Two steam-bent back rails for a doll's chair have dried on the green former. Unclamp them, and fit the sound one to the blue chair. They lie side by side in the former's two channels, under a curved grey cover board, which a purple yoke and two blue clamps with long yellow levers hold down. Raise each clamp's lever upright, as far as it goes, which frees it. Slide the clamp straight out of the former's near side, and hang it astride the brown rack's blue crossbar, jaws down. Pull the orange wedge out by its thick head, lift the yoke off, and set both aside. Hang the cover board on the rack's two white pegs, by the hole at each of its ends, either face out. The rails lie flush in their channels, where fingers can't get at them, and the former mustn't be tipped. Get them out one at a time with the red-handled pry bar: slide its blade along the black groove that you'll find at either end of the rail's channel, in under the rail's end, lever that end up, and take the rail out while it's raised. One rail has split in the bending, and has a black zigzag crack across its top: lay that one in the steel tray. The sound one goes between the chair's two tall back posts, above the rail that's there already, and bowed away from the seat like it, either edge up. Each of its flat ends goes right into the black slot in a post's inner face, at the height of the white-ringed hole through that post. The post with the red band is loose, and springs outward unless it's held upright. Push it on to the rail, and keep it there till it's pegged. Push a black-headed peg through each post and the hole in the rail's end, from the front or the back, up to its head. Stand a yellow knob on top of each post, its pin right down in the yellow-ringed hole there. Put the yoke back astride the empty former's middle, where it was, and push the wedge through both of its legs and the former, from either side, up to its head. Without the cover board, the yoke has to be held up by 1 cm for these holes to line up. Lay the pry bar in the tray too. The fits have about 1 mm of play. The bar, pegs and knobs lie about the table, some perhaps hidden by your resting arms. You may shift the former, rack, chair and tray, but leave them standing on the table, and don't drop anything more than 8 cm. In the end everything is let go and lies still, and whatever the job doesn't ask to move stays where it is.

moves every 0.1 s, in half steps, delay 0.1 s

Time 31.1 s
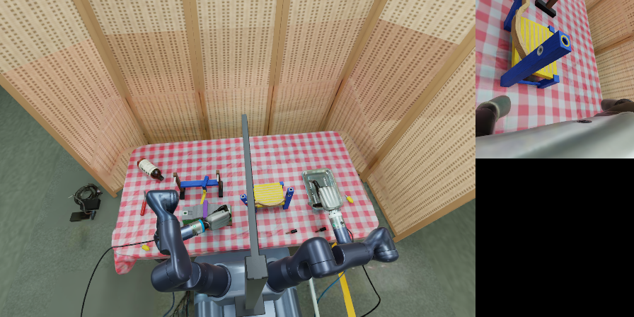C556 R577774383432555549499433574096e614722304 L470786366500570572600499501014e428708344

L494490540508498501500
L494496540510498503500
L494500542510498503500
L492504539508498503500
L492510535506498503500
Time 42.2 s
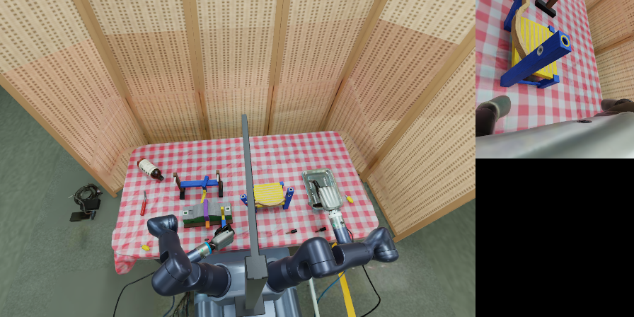C556 R577774383432555549499433574096e614722304 L472808352492564577600500510018e422737331

L499498490
L501498494e488500495
Le488498497
hold
hold
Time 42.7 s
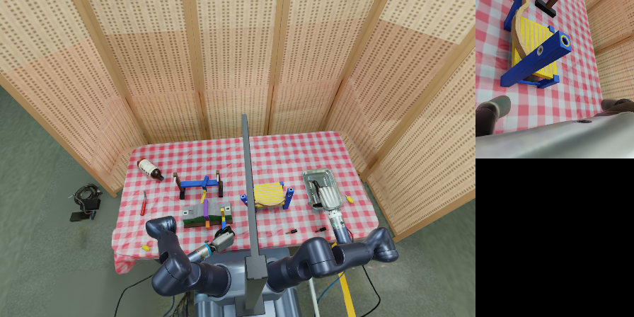C556 R577774383432555549499433574096e614722304 L472808350493564576600500510018e421738330

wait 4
L499494490499494490490
L500486478498486480490
L499478474495480471490
L494470479493478467490
L491464493491478467490
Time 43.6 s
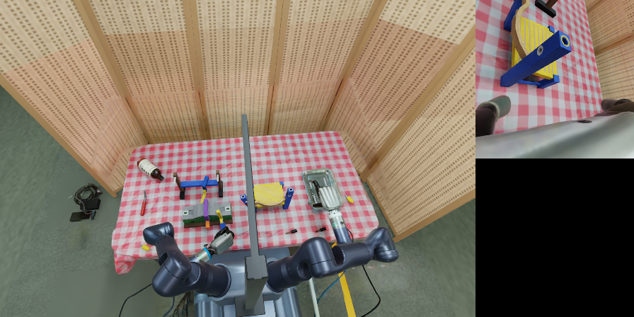C556 R577774383432555549499433574096e614722304 L472804347494567574597485520018e418741325

L490464499489478467490e469502473
L487462507487480469490e464494478
L485462513487480469490
L486460519487480469490
L486460519485480468490
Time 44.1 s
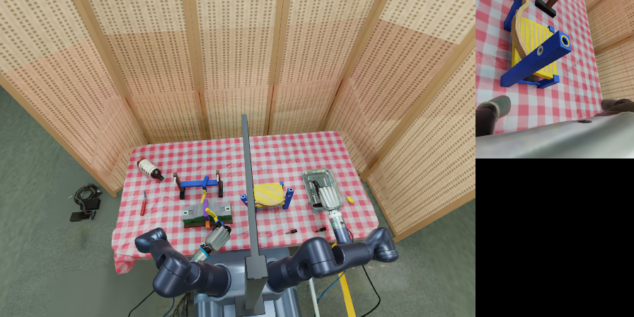C556 R577774383432555549499433574096e614722304 L469795348502575566583462540018e411742319

L485462525485480468490
L485464527485480468490e467478491
L485466531485480470490e465476488
L485466533485480470490
L484468535485480470490
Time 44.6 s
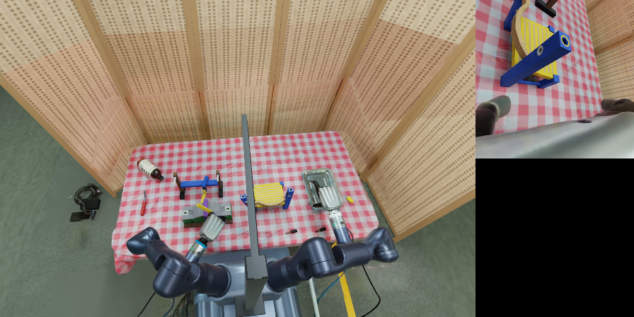C556 R577774383432555549499433574096e614722304 L466786354515582556561448560018e405737318

L482470534483480470490
L484472539485480472490
L484474541485480472490e480476498
L486476541485478470490e480476496
L482478542485476472490
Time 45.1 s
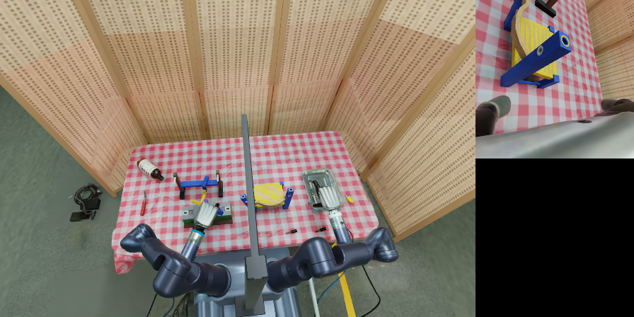C556 R577774383432555549499433574096e614722304 L462779363528584547534445577018e401731319

L482480542485476472490
L482480542485478472490
L484484543485476472490
L483486545484476474490
L483488545486474475490
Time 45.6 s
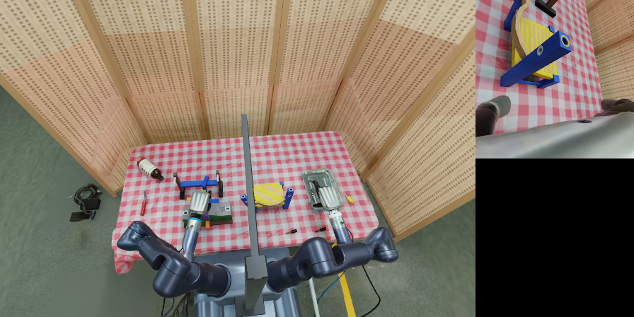C556 R577774383432555549499433574096e614722304 L457774374540581543502453588018e399726320

L479488544486474475490
L481492544486472475490
L479494544488472477490
L482496542488470475490
L480500542486468477490
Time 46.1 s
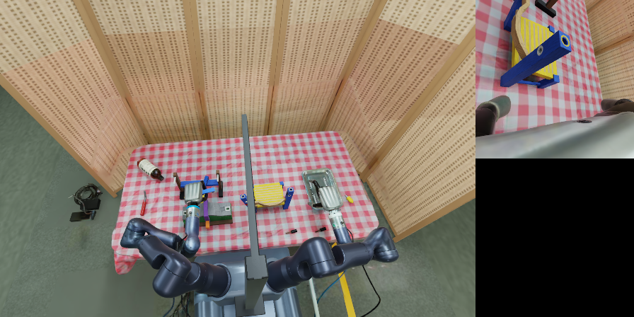C556 R577774383432555549499433574096e614722304 L451772385546577544470466589018e400724322

L480502542488468479490
L478502540490468479490
L478506538490466481490
L476508538490464483490
L478510536490464483490
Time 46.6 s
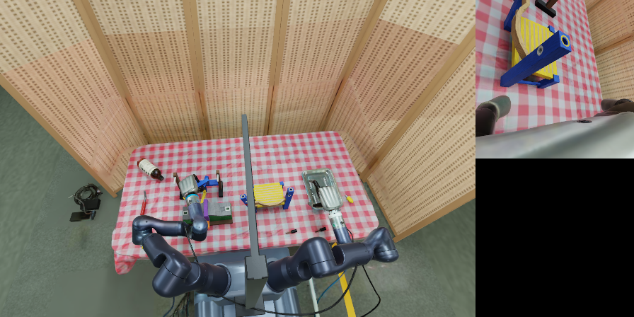C556 R577774383432555549499433574096e614722304 L444773395545573551440483578018e405727326

L477512534491464485490
L477514530491462487490
L477518528491462489490
L477520526493462491490
L478520524493464493490
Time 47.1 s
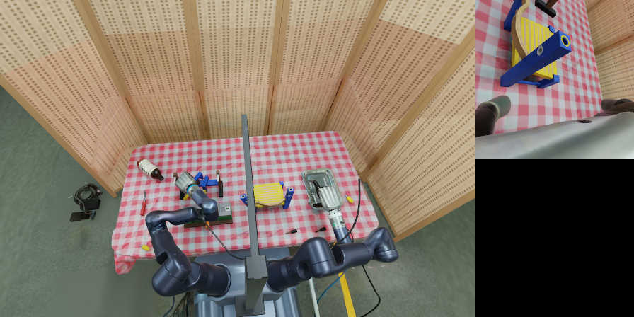C556 R577774383432555549499433574096e614722304 L436776403534573559416496554018e415731331

L490514515494478495490
L493512511496482498490
L489516509496480500490
L489514509496482500490
L495512508498486498490
